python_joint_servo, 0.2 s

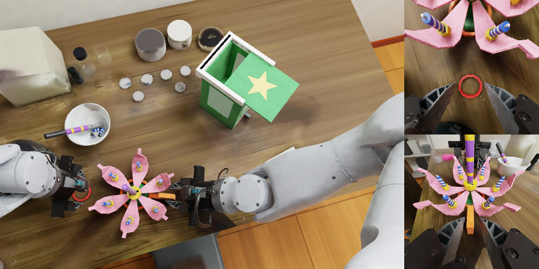R joints -24 -43 -48 -111 52 -10 -19, 234 -9 37, 29 73 -62, 93 -36 1, 26. L joints 9 -36 38 -98 -17 16 -39, 310 213 16, -6 -16 -98, -95 31 1, 58. Camera 142 -34 870, 26 -11 -96, -27 -96 4
right.servo_j([-0.417, -0.742, -0.830, -1.941, 0.905, -0.178, -0.334])
right.gripper.move(0.026)
left.servo_j([0.154, -0.634, 0.655, -1.708, -0.302, 0.285, -0.689])
left.gripper.move(0.058)

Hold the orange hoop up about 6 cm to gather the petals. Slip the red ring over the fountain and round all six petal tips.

right.servo_j([-0.429, -0.762, -0.822, -1.928, 0.914, -0.177, -0.338])
right.gripper.move(0.025)
left.servo_j([0.159, -0.638, 0.654, -1.701, -0.305, 0.281, -0.686])
